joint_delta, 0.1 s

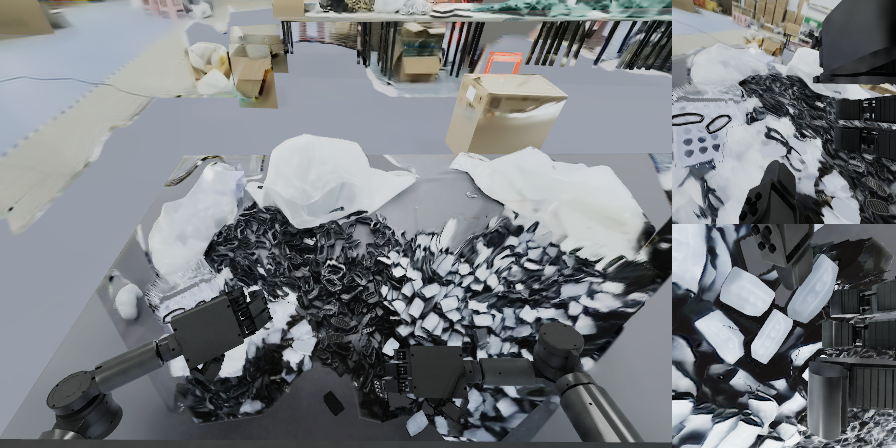R joints -89 102 -84 72 68 -85 49, 324 -174 52, 18 2 -98, -51 -85 -11, 25, tips -59 -72 132, -66 -109 132, -37 -114 121, -6 -90 63. L joints -72 -77 -94 94 -109 -62 -28, 413 221 182, 52 21 -83, 72 -63 29, 58, tips -58 78 132, -67 142 127, -45 167 130, -11 105 32. Torso joints 161. Base. Camera 56 -1 831, 71 0 -70, 0 -100 0

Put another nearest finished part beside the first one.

R490505499536494490524499t500501501i500500500m500500500r500500501 L500500500500500500500502t500500500i500500500m500500500 B500500500
